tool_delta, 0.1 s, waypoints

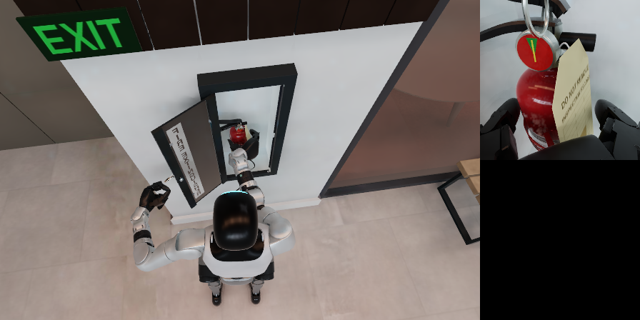R -14 1001 674, -47 28 84, 87 1 49, 88, tips -18 31 133, -20 135 128, -48 46 59. L -294 1027 430, 97 -16 19, -19 1 98, 0, tips -1 80 121, 0 86 128, 45 45 60. Camera 1946, -2 87 48, 100 2 0

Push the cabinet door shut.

R501500488518502495505t500501500i500500500 L497518514500500500500t500500500i500500500
